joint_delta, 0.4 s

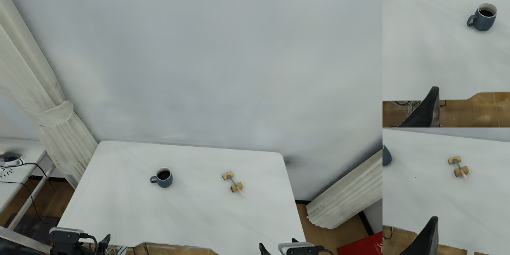R joints 3 1 -25 7 68 -7, 94 -274 356, 76 16 -63, 20 -98 -1, 100. L joints -1 -1 -27 2 73 -2, 84 307 346, 73 -4 -68, -3 -100 2, 100. Camera -54 -18 1036, 67 4 -74, 6 -100 0

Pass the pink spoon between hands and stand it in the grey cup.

R498617545509377480462 L500622529502380495446
